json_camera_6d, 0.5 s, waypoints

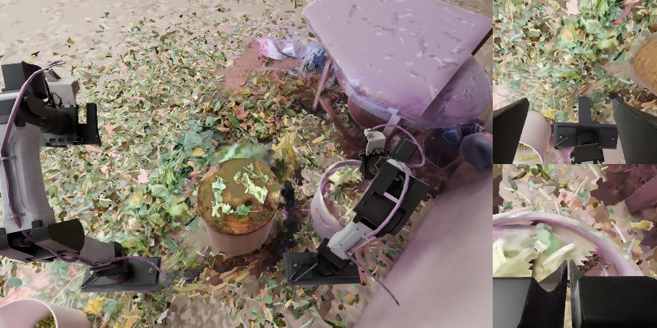R 420 16 1027, -12 -23 97, 98 -20 7, 2. L -433 -58 739, -5 1 100, 100 -4 5, 87. Camera 1218, 2 -50 -86
{"right": {"position": [0.420, 0.016, 1.027], "rotation": [-0.177, -0.953, -0.245, 0.977, -0.200, 0.071], "gripper": 0.002}, "left": {"position": [-0.433, -0.058, 0.739], "rotation": [-0.038, -0.999, 0.007, 0.998, -0.037, 0.049], "gripper": 0.087}}

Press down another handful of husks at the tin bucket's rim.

{"right": {"position": [0.373, 0.038, 1.053], "rotation": [0.103, -0.976, -0.192, 0.986, 0.075, 0.147], "gripper": 0.002}, "left": {"position": [-0.433, -0.059, 0.739], "rotation": [-0.038, -0.999, 0.006, 0.998, -0.037, 0.049], "gripper": 0.087}}
